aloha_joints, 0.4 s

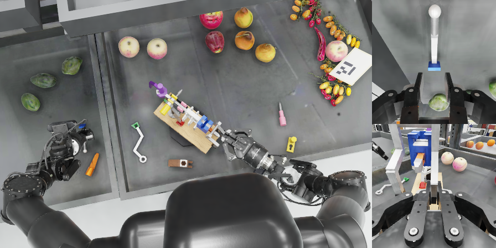R joints 21 -23 -1 57 46 53 6, 321 -111 179, 66 72 -20, 74 -67 2, 11. L joints -42 32 11 -49 69 1 7, 398 402 71, 52 4 -85, -6 100 1, 33. Camera 95 30 1314, 23 -2 -97, -9 -100 0
[-0.739, 0.554, 0.184, -0.857, 1.196, 0.015, 0.124, 0.38, 0.367, -0.393, -0.025, 0.988, 0.808, 0.926, 0.111, 0.12]

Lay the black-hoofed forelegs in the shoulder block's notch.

[-0.739, 0.554, 0.184, -0.858, 1.196, 0.015, 0.125, 0.39, 0.383, -0.299, 0.051, 0.900, 0.830, 0.869, 0.044, 0.00]
